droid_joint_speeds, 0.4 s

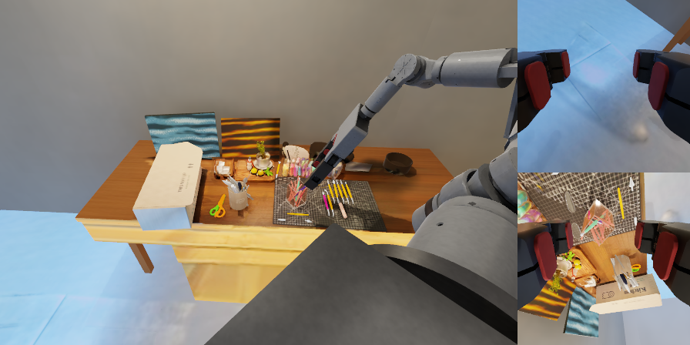R joints 19 1 143 71 -64 57 128, 504 -684 191, 37 18 -91, -41 91 1, 106. L joints -82 -91 107 -96 21 45 -28, 702 411 -63, 73 0 -68, 2 -100 2, 106. Torso joints 570. Base. Head -43 39. Camera 116 -39 790, 57 -53 -63, -68 -73 0

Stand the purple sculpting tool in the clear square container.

[0.14, -0.21, 0.09, -0.03, -0.14, 0.25, -0.11, 0.00, 0.00, 0.00, 0.00, 0.00, 0.00, 0.00, 0.00, 0.00, 0.000, 0.000, 0.000, 0.000, 0.00, 0.00]
